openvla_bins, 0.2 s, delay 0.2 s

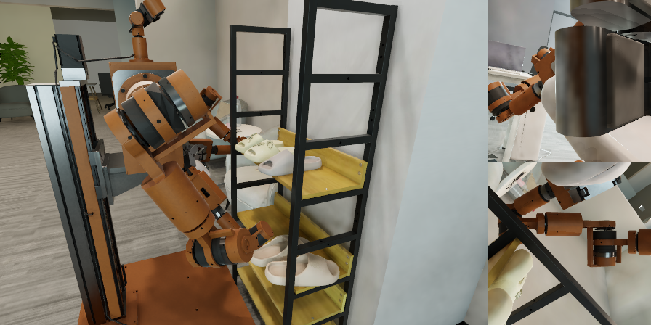R -160 72 1059, 28 -12 95, -15 98 16, 95, tips -131 -38 142, -201 -146 123, -179 -177 120, -151 -202 108. L -207 34 1281, 58 52 -62, -33 -55 -77, 0, tips -131 74 115, -193 156 104, -63 73 60, -41 97 49. Camera 1230, 0 -94 -34

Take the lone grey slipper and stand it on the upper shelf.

125 124 135 128 127 128 126 127 123 124 147 142 130 147 143 130 146 143 130 128 129 127 128 128 128 0 128 128 128 128 128 128 128 128 128 128 128 128
